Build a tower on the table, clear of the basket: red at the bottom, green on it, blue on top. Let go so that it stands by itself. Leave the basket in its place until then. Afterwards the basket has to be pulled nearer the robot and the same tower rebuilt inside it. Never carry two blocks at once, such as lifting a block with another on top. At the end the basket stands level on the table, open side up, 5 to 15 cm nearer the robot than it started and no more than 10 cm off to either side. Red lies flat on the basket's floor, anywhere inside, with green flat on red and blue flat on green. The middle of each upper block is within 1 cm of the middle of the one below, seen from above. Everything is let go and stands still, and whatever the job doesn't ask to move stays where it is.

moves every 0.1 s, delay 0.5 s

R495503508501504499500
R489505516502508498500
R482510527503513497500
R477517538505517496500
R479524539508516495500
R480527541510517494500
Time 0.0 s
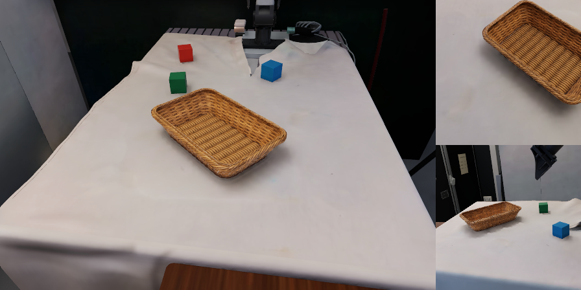C538 R533552461487565425401499516074

R479528541510518493500
R482528540510517493500
R481527543510517493500
R482527543509517493500
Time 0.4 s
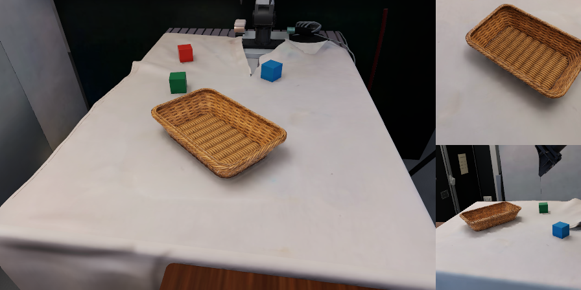C538 R527551467479563425404501527074

R483526541509516493500
R484527542509516492500
R484527542509517492500
R486526539509515492500
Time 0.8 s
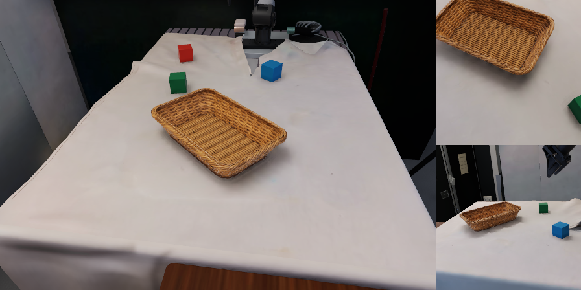C538 R519554477470567432410504544074

R488527540509515491500
R487526541508516491500
R488526539508515491500
R489525539507514491500
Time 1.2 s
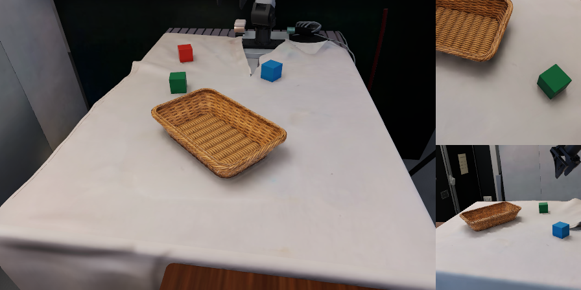C538 R511558487460571441420504560074

R489525538507514491500
R491525536507513491500
R490526536507512490500
R489528536507513489500
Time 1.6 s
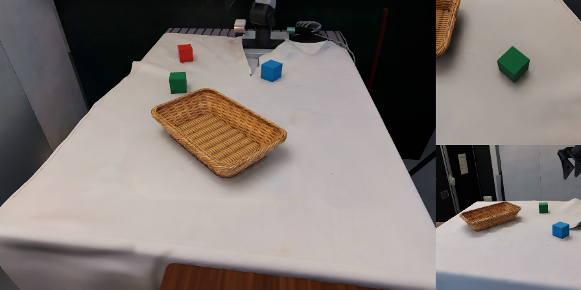C538 R502562499453575453433504574074

R489528534507512489500
R489532532507512489500
R488534531506512490500
R488533528505512491500
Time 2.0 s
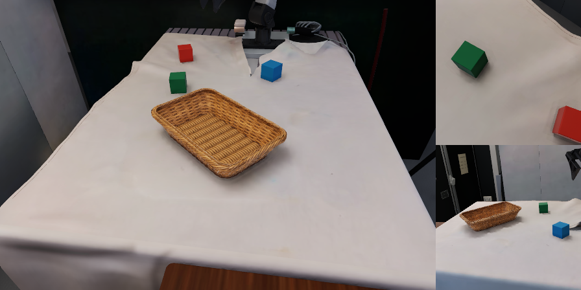C538 R495565510448578465449504586074

R488535520505509493500
R489533510504506495500
R491533506503505496500
R492530506502505496500
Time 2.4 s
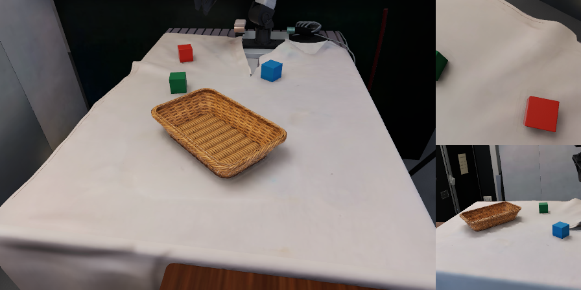C538 R489570520448582478464503593074

R493525506502505497500
R496519505502504498500
R498518504501503498500
R500519503501503497500
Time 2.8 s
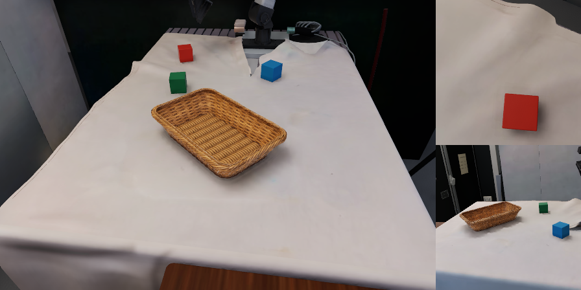C538 R485576525450585485473501596074

R500520503501502496500
R501521503501502496500
R501521503501502496500
R502520503501502496500
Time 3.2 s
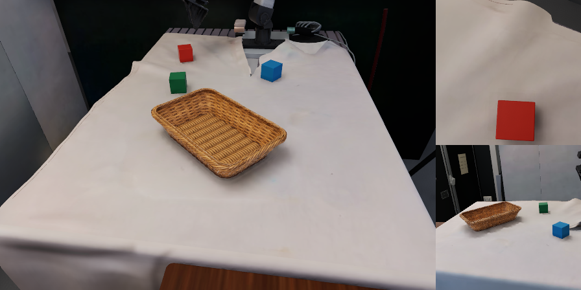C538 R482582526450586487476500597074

R503517503502502496500
R504515503501502497500
R505513504501501496500
R506513504501501496500
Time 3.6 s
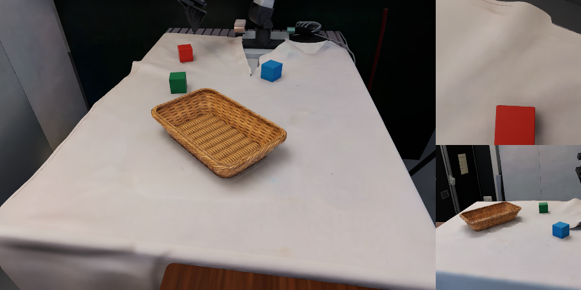C538 R480584525450586487476500597074

R506512504502501496500
R507512503502501496500
R506511503501501496500
R505508502501501497500
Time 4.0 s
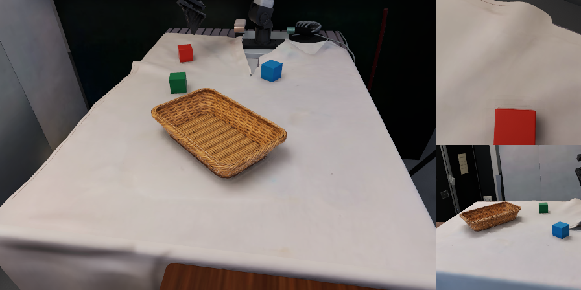C538 R479586525450586488477500597074

R502504501
hold
hold
hold
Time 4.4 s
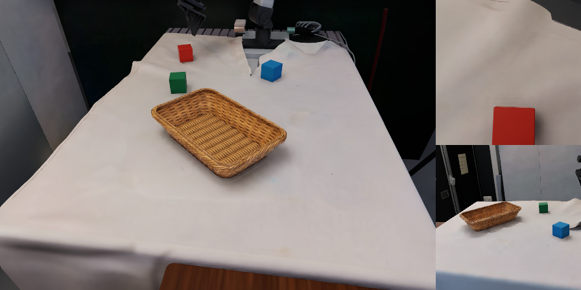C538 R480588526451586488477500597074

R498507500
R495514500
R490527500
R485535499500501501500
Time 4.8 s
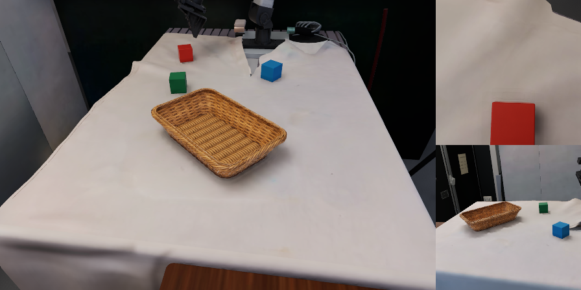C538 R481589526452587489478500598074

R484527499
R481524497499500504500
R477522496498500506500
R477521496498500506500
R482519497499500505500
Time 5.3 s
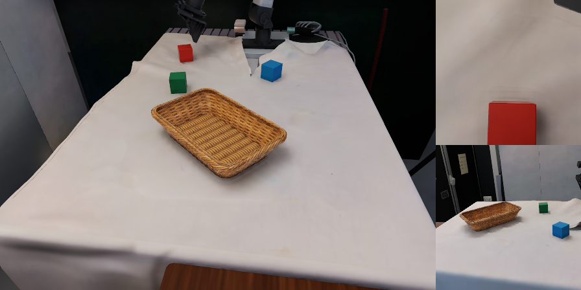C538 R480595527455589491479499598074

R485510497499499505500
R486504497499499505500
R489500498499499504460
R492499499499499503460
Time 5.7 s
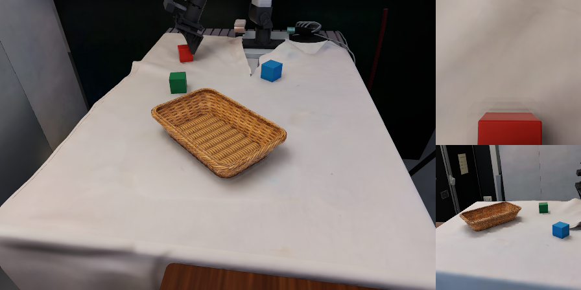C538 R477606526456589491480499598074

R495499500499499502470
R496499500500499501485
R498499499500499501485
R498499499500499501485
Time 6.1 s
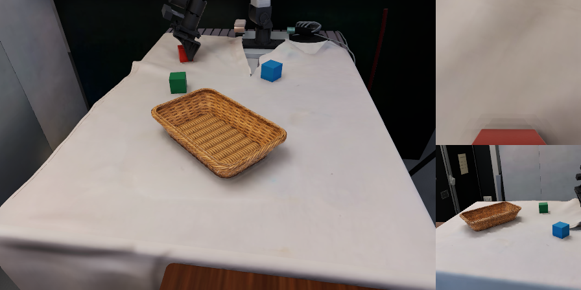C538 R475610526454588491480499598067

R498489499
R498479499
R504462492500495501490
R509445484499492502490
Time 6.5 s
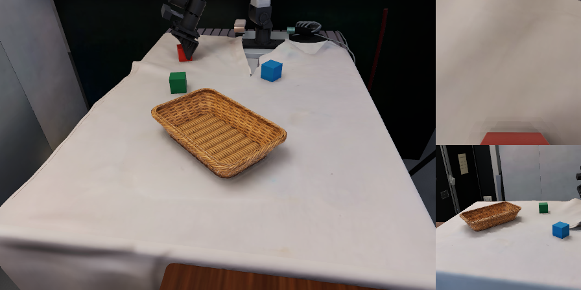C538 R474610526453588491481500598045

R516448474499487502490
R525462467500483501490
R533480469501482497490
R537490470502482495490
R535490470502482497490
R532489469501482499490
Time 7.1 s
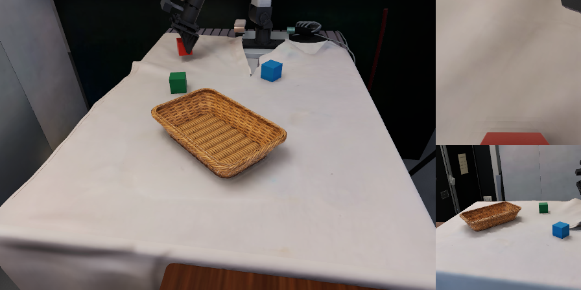C538 R474601524452587489477500597045

R531489468500482500490
R530489468500482500490
R529490469500483500490
R530489469500483500490
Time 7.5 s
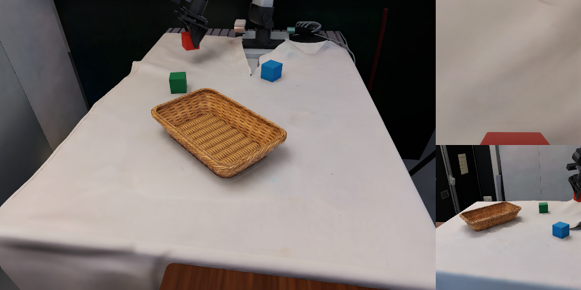C538 R481595514454587482462499593045

R529487467499483500490
R526485467499483500490
R525484465498483501490
R526485464499483501490
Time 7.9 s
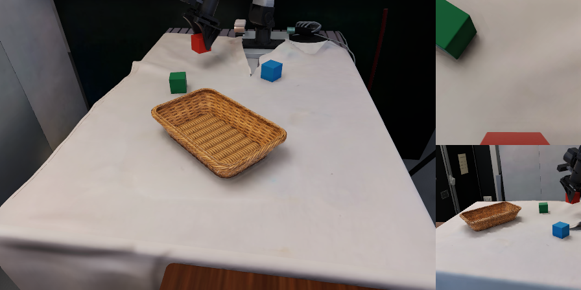C538 R491594503459587474445499583045

R527489466500483500490
R527490466500483500490
R527490466500483500490
R526489467500483500490
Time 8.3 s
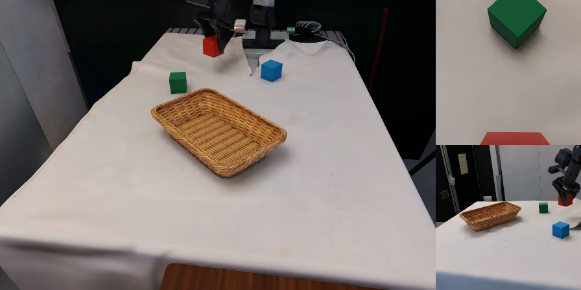C538 R502592492466588466428499569045

R527491465500482500490
R528494465500481500490
R527497466500482499490
R522506471499484499490
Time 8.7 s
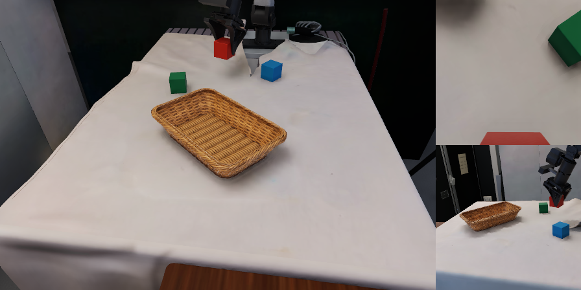C538 R511591481472587460417499555045

R514510476498488500490
R509512479498490500490
R508511481497492500490
R508510484498492500490
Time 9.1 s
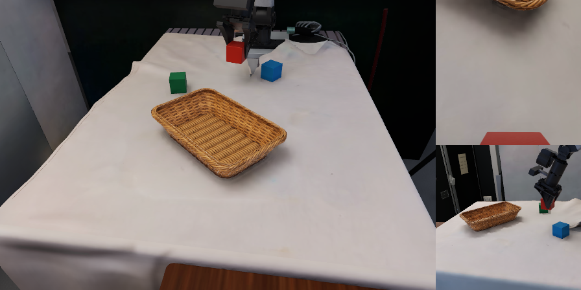C538 R518590472478587456409498542045

R507505488497494500490
R505506491498495500490
R505507494498497500490
R505509495499497500490
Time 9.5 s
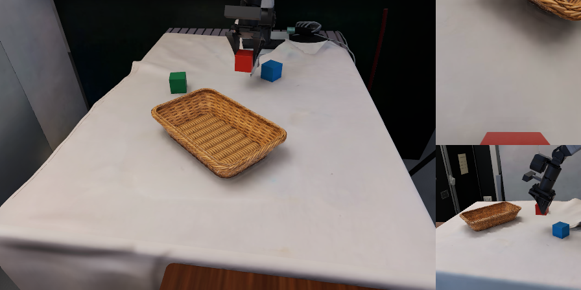C538 R523594466485588456405499530045

R505510496
R504509495
R504508495
R504505496
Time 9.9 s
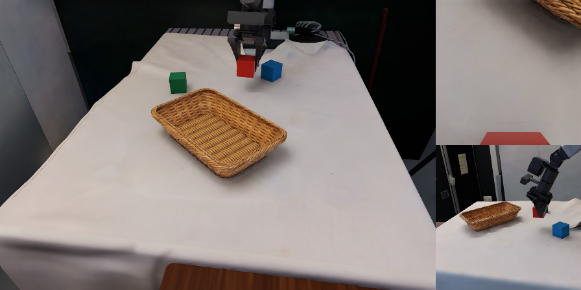C538 R524597462486588454403499526045

R504503497
R504501497
R504500498
R504501499
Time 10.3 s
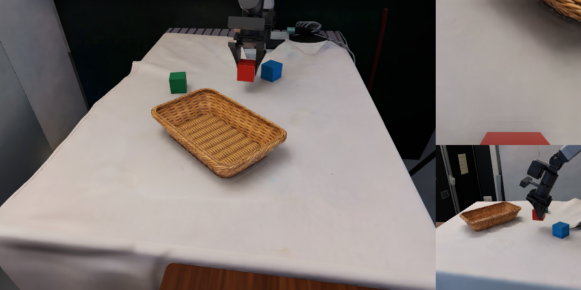C538 R525600462487588454403499526045

R505501499
R504501499
R503501500
hold
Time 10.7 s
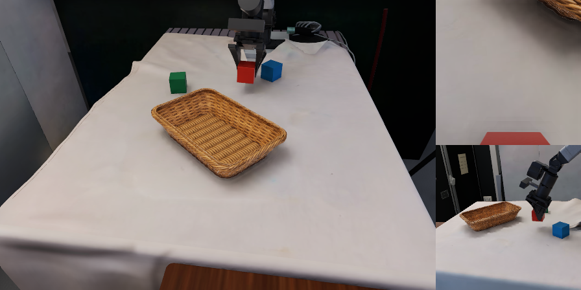C538 R525601461486587453403499525045

hold
hold
hold
hold
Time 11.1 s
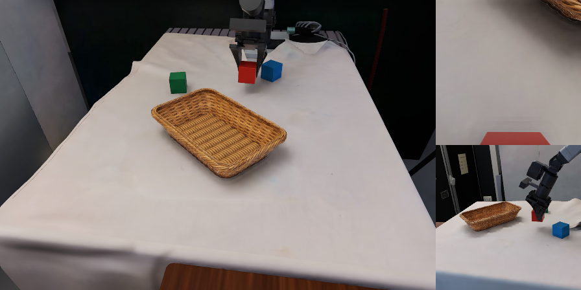C538 R525601461487587453403499524045

R500507498
R500515496
R500520495
R501521494
R500514493
R499508492
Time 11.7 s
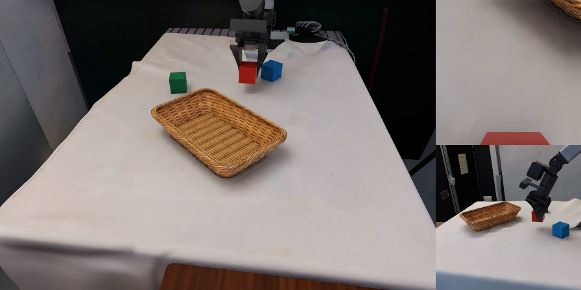C538 R526601461488587453403499523045

R498502493497501500530
R498500495498501500530
R499499497498501500526
hold
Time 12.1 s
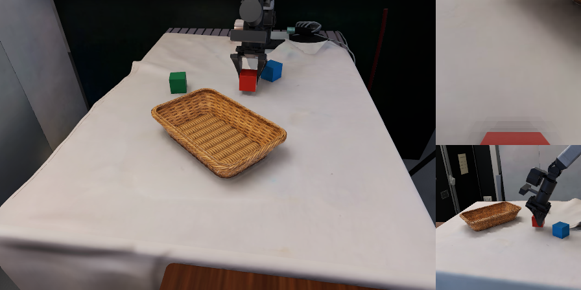C538 R526608461489588455403499523045

hold
hold
hold
R500490500
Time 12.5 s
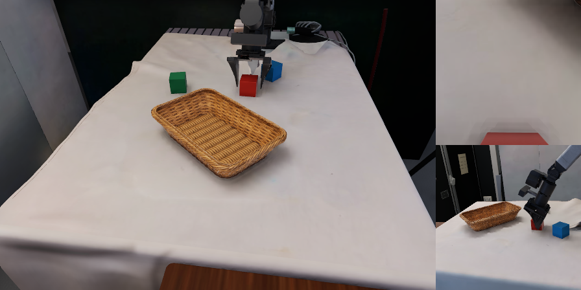C538 R526609459488587453403499523073

R500481501
R500460501
R499439499499499500500
R490424500497497500500
R482422506498495500500
R468438522502493500500
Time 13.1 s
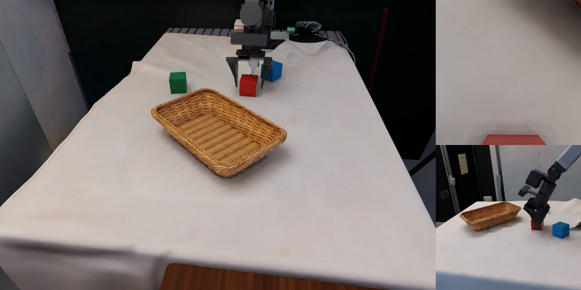C538 R526609459488587453403499523075

R458453533505492500500
R458469536506491500500
R464476533506490500500
R469478527504489500500
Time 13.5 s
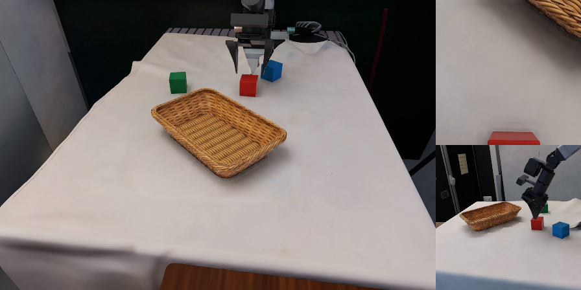C538 R525594457489586450402500521075

R468483523502489500500
R466490521502489499500
R463497521503490499500
R464503520503490499500
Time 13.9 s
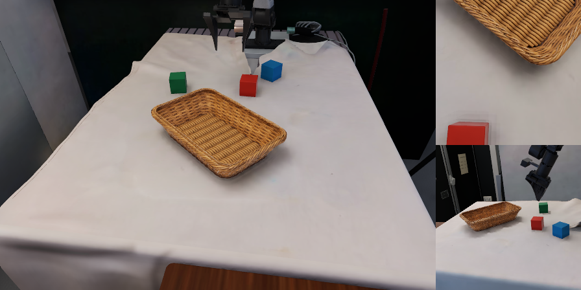C538 R509580462489586450402499520075

R465505518502490500500
R465507518501490500500
R465510514500490500500
R464514511500490501500
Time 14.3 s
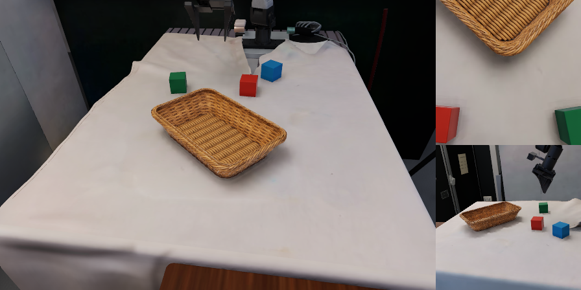C538 R498575468491586450401499514075

R465516509500490501500
R476509505499492501500
R484510497499493501500
R491511491498494502500
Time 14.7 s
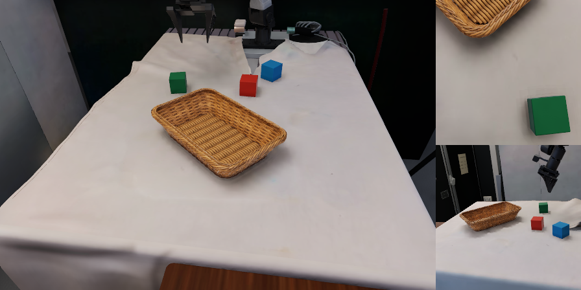C538 R484579474496588452400500509075

R492513488498495502500
R492514488498496502500
R494514489499497502500
R496511492499497501500
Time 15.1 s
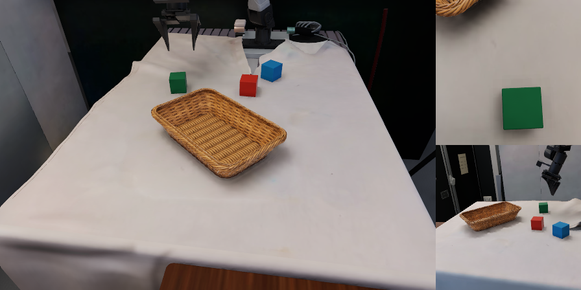C538 R474586478499588453400501503075

R498510493
R499510494
R500510494
R501511494
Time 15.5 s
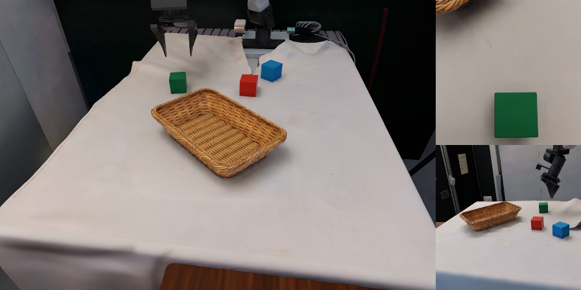C538 R472590476500588452400500500075

R501511494
R501509495
R501507496
R501504497
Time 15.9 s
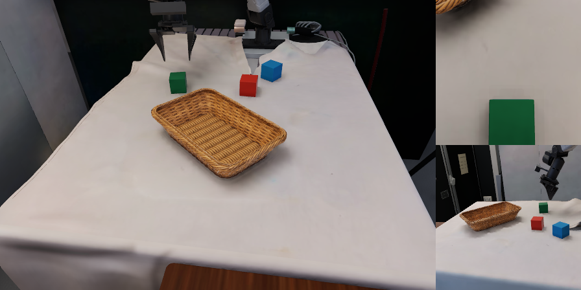C538 R471593474500587452400500499075

R501503498
R501503499
R501503499
R501503499
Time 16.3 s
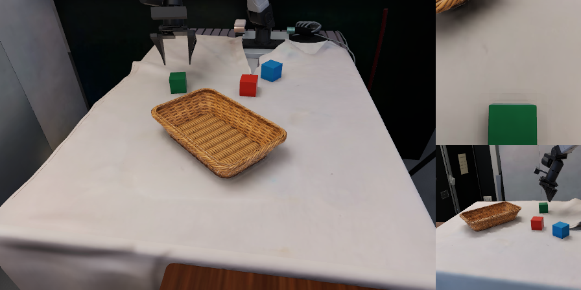C538 R471595473500587451400499498075

R501502499
hold
hold
hold
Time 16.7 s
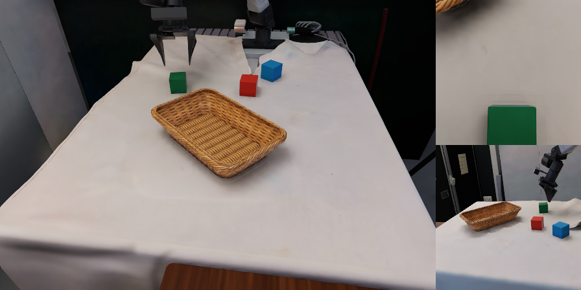C538 R471596472500587451400499498075

hold
R500506496
R499513493
R499524487
